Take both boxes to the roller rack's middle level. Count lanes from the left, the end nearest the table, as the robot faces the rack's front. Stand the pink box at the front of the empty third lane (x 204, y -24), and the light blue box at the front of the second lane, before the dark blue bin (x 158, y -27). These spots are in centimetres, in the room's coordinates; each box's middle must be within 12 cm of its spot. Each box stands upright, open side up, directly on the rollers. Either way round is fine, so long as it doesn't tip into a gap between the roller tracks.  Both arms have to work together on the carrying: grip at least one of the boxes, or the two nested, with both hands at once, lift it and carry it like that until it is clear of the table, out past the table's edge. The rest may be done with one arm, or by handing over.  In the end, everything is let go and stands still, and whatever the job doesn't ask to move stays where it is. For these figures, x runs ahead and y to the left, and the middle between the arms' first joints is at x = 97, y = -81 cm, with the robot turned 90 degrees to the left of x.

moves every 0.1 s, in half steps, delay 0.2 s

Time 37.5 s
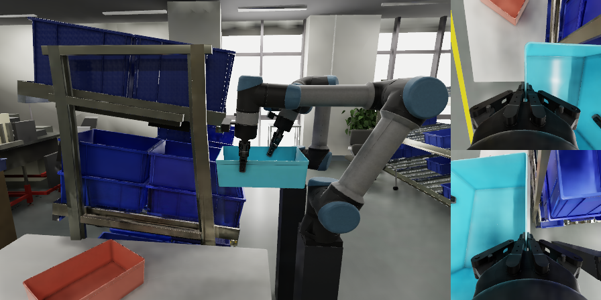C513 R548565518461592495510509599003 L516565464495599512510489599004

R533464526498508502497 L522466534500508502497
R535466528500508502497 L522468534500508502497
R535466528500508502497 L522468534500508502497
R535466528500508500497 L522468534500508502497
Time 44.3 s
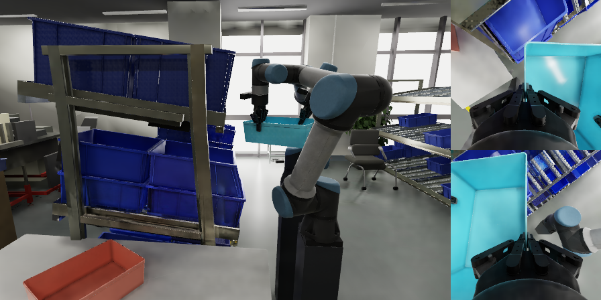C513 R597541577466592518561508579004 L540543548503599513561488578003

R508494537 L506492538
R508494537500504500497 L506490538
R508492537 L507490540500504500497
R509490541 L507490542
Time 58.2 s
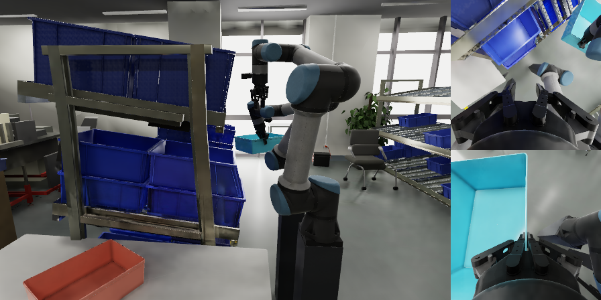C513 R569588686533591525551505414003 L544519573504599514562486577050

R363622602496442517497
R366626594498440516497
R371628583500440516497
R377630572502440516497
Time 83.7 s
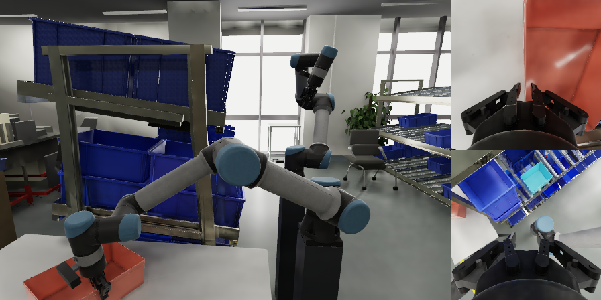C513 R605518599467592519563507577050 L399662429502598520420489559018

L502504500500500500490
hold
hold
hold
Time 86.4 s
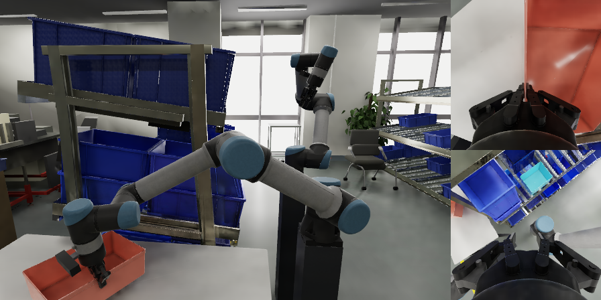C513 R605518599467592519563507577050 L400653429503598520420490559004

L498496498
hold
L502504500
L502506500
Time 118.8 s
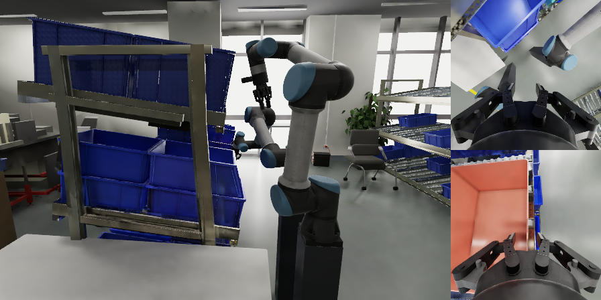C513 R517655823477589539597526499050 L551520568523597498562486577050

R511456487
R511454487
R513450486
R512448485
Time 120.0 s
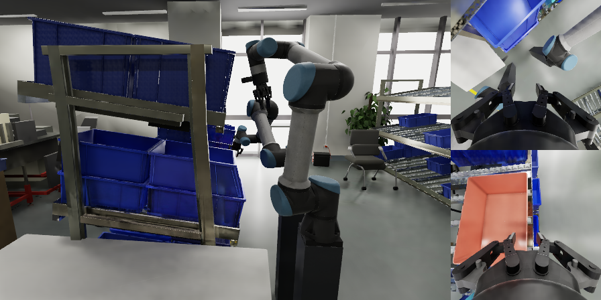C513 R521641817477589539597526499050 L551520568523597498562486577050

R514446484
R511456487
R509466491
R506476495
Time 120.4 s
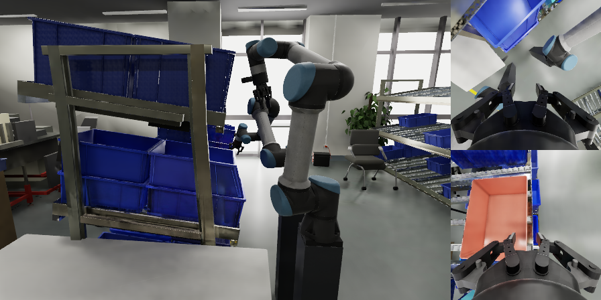C513 R522636815477589539597526499050 L551520568523597498562486577050

R504482500
R502486502
R502490502
R500494502
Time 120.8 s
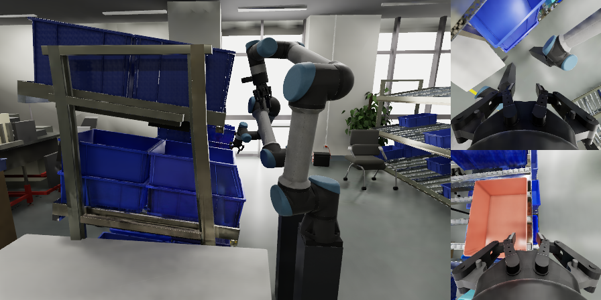C513 R523634814477589539597526499050 L551520568523597498562486577050

hold
hold
hold
hold
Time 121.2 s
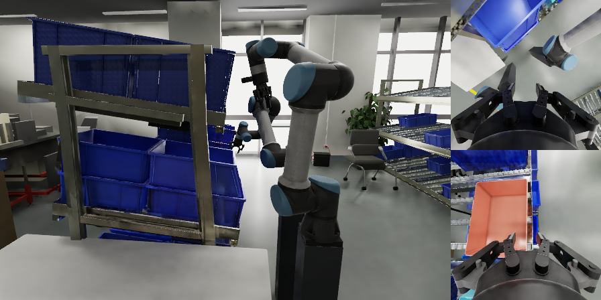C513 R523632814477589540597526499050 L551520568523597498562486577050

hold
hold
hold
hold
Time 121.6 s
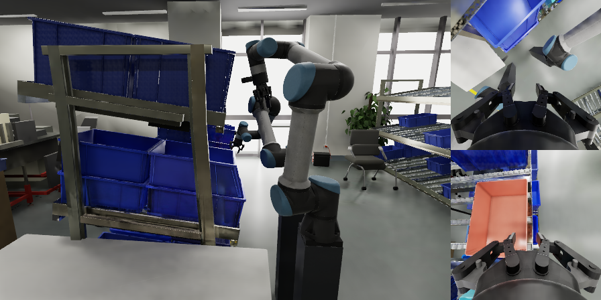C513 R523632814477589540597526499050 L551520568523597498562486577050

hold
hold
hold
hold
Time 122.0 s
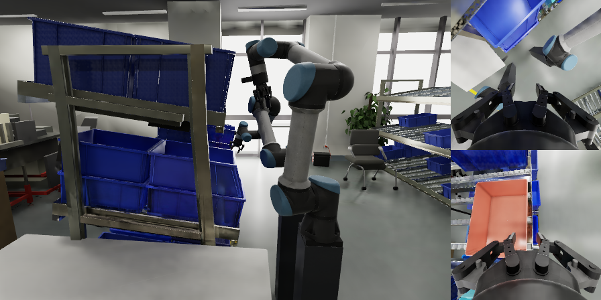C513 R523632814477589540597526499050 L551520568523597498562486577050

hold
hold
hold
hold
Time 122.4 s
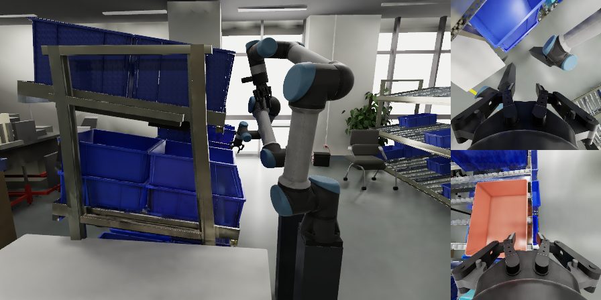C513 R523632815477589540597526499050 L551520568523597498562486577050

done
